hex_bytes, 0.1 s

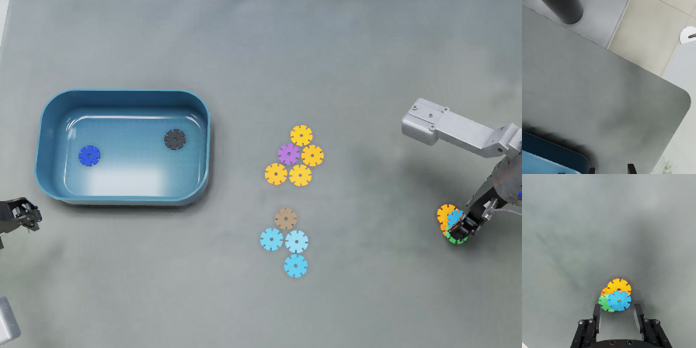R 250 827 168, -10 99 -11, 64 14 76, 40. L -325 741 134, 0 100 0, -91 0 -42, 40. Camera 864, -3 96 27, 100 3 0

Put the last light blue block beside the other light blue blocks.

81280483E7FB81588A6B38008008008008008006A5
